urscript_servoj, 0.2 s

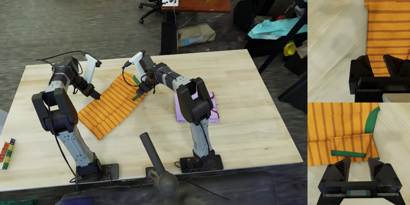R joints 27 119 92 -41 -8 -16, 426 -2 35, 27 29 -92, 70 -71 -2, 47. L joints 10 116 94 -63 13 54, 408 276 61, 13 -22 -97, -71 -70 7, 39. Camera -112 -20 851, 48 -3 -87, -8 -100 -1
servoj([0.4741, 2.0797, 1.6113, -0.7129, -0.1370, -0.2767]) # right
rq_move(125) # right
servoj([0.1669, 2.0232, 1.6413, -1.1027, 0.2331, 0.9494]) # left
rq_move(148) # left

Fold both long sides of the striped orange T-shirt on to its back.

servoj([0.4764, 2.0655, 1.6222, -0.6858, -0.1420, -0.2813]) # right
rq_move(123) # right
servoj([0.1582, 2.0328, 1.6253, -1.0376, 0.2193, 0.9416]) # left
rq_move(147) # left
